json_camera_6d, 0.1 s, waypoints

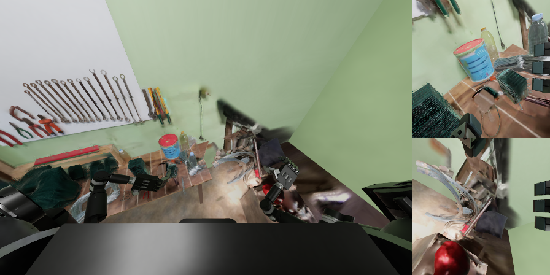R 490 218 866, -19 15 97, -98 7 -20, 114, tips -112 -40 144, -161 -173 131, -137 -196 131, -110 -214 122. L -405 285 860, -34 -35 88, 93 -27 25, 114, tips -112 41 144, -161 174 130, -136 196 129, -109 215 122. Base. Camera 991, -1 -73 -68
{"right": {"position": [0.490, 0.218, 0.866], "rotation": [0.097, 0.987, -0.129, -0.978, 0.071, -0.197], "gripper": 0.114, "thumb": [-0.112, -0.040, 0.144], "index": [-0.161, -0.173, 0.131], "middle": [-0.137, -0.196, 0.131], "ring": [-0.110, -0.214, 0.122]}, "left": {"position": [-0.405, 0.285, 0.860], "rotation": [-0.146, -0.899, -0.413, 0.931, -0.266, 0.251], "gripper": 0.114, "thumb": [-0.112, 0.041, 0.144], "index": [-0.161, 0.174, 0.130], "middle": [-0.136, 0.196, 0.129], "ring": [-0.109, 0.215, 0.122]}, "base": [0.000, 0.000, 0.000]}

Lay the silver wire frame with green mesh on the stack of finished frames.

{"right": {"position": [0.490, 0.218, 0.867], "rotation": [0.097, 0.987, -0.129, -0.978, 0.071, -0.198], "gripper": 0.114, "thumb": [-0.112, -0.040, 0.144], "index": [-0.161, -0.173, 0.131], "middle": [-0.136, -0.195, 0.131], "ring": [-0.109, -0.214, 0.123]}, "left": {"position": [-0.534, 0.378, 0.865], "rotation": [-0.460, -0.699, -0.547, 0.474, -0.714, 0.515], "gripper": 0.114, "thumb": [-0.112, 0.041, 0.144], "index": [-0.161, 0.174, 0.130], "middle": [-0.135, 0.196, 0.130], "ring": [-0.109, 0.215, 0.122]}, "base": [0.000, 0.000, -0.008]}
